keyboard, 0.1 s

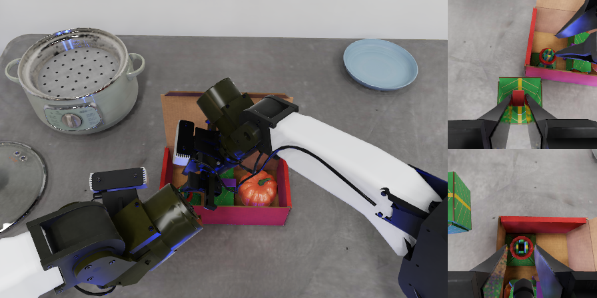R -59 569 328, -58 81 1, 1 0 100, 29. L -113 524 227, -9 82 57, 99 1 15, 11. Camera 689, 1 82 57, 100 -1 0

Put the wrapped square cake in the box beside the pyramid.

R> d12 r9 s2 i1 j2 L> d4 f2 w12 e1 x11
